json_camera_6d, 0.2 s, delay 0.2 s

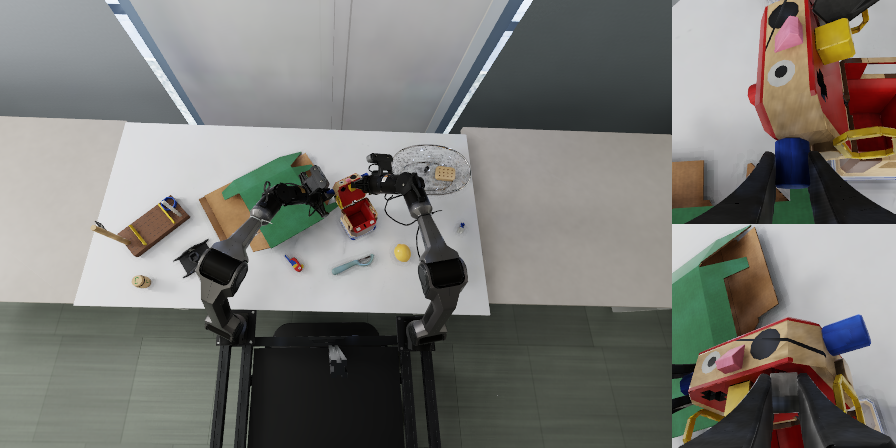R 82 -133 1020, -54 -12 83, 84 -9 53, 15. L -27 -102 1034, 62 -10 78, 47 84 -26, 20. Camera 1108, 3 -32 -95
{"right": {"position": [0.082, -0.133, 1.020], "rotation": [-0.012, -0.989, -0.147, 0.843, -0.089, 0.531], "gripper": 0.015}, "left": {"position": [-0.027, -0.102, 1.034], "rotation": [0.630, -0.531, -0.567, 0.473, 0.841, -0.262], "gripper": 0.020}}

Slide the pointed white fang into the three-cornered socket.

{"right": {"position": [0.083, -0.132, 1.023], "rotation": [-0.017, -0.990, -0.138, 0.848, -0.088, 0.523], "gripper": 0.030}, "left": {"position": [-0.027, -0.102, 1.032], "rotation": [0.625, -0.533, -0.570, 0.480, 0.839, -0.257], "gripper": 0.000}}
